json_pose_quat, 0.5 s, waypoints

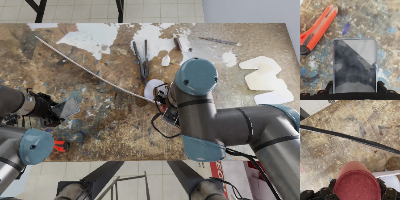R 398 -134 148, 0 0 -100, 49 87 0, 73. L 391 371 91, 0 0 -100, 88 48 0, 77. Camera 294 -38 682, 25 -1 -97, -1 -100 1
{"right": {"position": [0.398, -0.134, 0.148], "rotation": [0.000, -0.253, -0.967, 0.002], "gripper": 0.073}, "left": {"position": [0.391, 0.371, 0.091], "rotation": [0.001, -0.510, -0.860, -0.002], "gripper": 0.077}}

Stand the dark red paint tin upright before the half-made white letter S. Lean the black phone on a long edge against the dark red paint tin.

{"right": {"position": [0.321, -0.113, 0.126], "rotation": [0.002, -0.253, -0.967, 0.002], "gripper": 0.050}, "left": {"gripper": 0.055}}
